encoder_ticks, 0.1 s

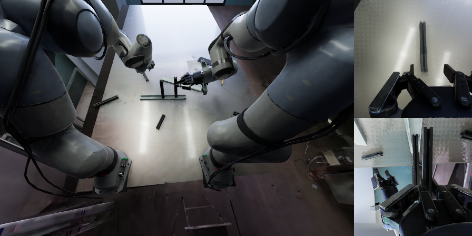R joints -15 8 13 -143 78 111 -147, 437 -81 169, 3 92 -38, -100 4 2, 20. L joints -28 24 15 -121 43 162 101, 647 156 104, 45 21 -87, 42 -91 0, 65. Camera -108 -42 704, 49 -5 -87, -4 -100 3
1878,2142,2200,423,2935,3306,374,20,1733,2319,2219,673,2541,3892,3194,65

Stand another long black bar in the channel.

1889,2230,2207,491,2946,3306,339,0,1735,2324,2220,676,2540,3896,3195,64
